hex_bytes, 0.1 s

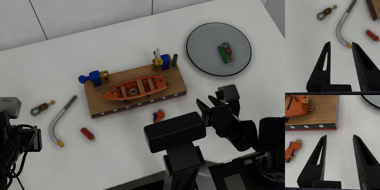R 185 812 391, -37 45 81, 93 18 32, 39. L -284 717 270, 0 74 67, 100 1 -1, 33. Camera 902, 0 89 45, 100 0 0

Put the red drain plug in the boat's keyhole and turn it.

7B87697E48587ED7C69B17DA7F47ED8158147CEA5C
